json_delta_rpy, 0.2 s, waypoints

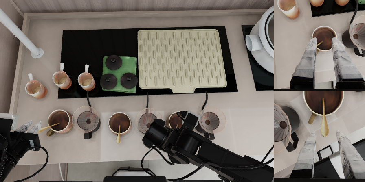R 217 -150 139, 31 -18 -93, -49 -87 0, 34. L 242 310 219, 73 -8 -68, -10 -100 1, 24. Camera 154 -1 853, 30 -1 -95, 0 -100 1

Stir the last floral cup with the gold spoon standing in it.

{"right": {"position": {"x": 0.1, "y": -0.2, "z": -0.1}}, "left": {"position": {"x": -1.9, "y": 8.4, "z": 3.0}, "rotation": {"roll": 0.4, "pitch": -0.4, "yaw": 0.5}, "grip": 0.25}}
